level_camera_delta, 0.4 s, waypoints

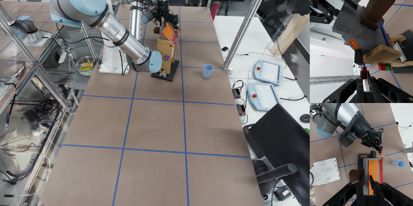R 60 607 1114, 6 100 7, 95 -3 -30, 29. L 178 695 1207, 55 43 -71, -47 87 16, 17. Camera 1008, 0 82 58, 100 0 0

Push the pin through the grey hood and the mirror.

R500500500500500500499 L499500497500500500484
